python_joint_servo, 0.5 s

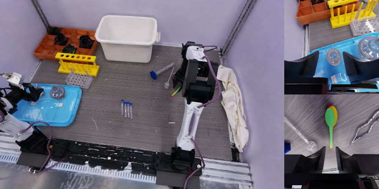R joints -2 127 100 -64 0 32, 394 -292 38, 0 0 -100, -55 -83 0, 31. L joints 55 86 18 36 62 35, 275 451 72, 95 -18 -25, -21 -97 -11, 71. Camera -171 -168 828, 53 7 -85, 13 -99 0
right.servo_j([-0.033, 2.213, 1.752, -1.121, 0.004, 0.560])
right.gripper.move(0.031)
left.servo_j([0.953, 1.493, 0.309, 0.628, 1.081, 0.612])
left.gripper.move(0.071)

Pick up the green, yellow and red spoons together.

right.servo_j([-0.041, 2.249, 1.698, -1.030, 0.004, 0.562])
right.gripper.move(0.030)
left.servo_j([0.953, 1.334, 0.306, 0.638, 1.074, 0.600])
left.gripper.move(0.072)
